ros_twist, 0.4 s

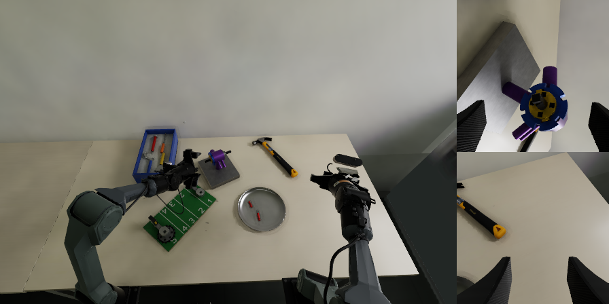R 288 -420 265, 71 -28 -65, -37 -93 -1, 47. L 460 54 140, 74 -36 -57, 59 -7 81, 86. Camera -111 -55 895, 64 -2 -77, -4 -100 0

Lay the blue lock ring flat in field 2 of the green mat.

right_twist: {linear: {x: 0.000, y: 0.000, z: 0.000}, angular: {x: 0.00, y: 0.00, z: 0.00}}
right_gripper: {position: 0.047}
left_twist: {linear: {x: 0.007, y: -0.042, z: -0.008}, angular: {x: -0.28, y: 0.05, z: 0.20}}
left_gripper: {position: 0.086}
